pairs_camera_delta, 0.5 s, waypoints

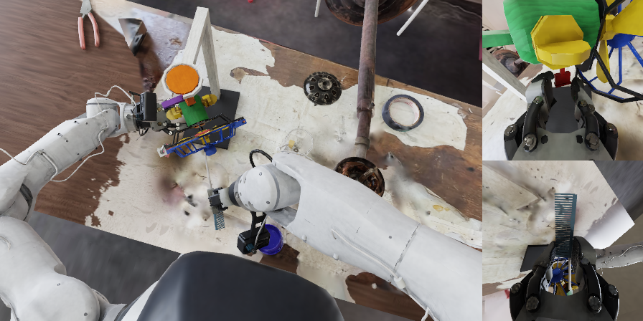R -56 96 655, -49 25 84, -83 16 -53, 25. L -135 -121 756, 100 -3 4, 2 100 5, 26. Camera 833, 0 -27 -96

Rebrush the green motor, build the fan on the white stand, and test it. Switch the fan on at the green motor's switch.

R: position x=+1 y=+4 z=+0 rotation rx=-0.1 ry=+0.1 rz=+0.1 grip=-25 | L: position x=+0 y=+0 z=+0 grip=-26
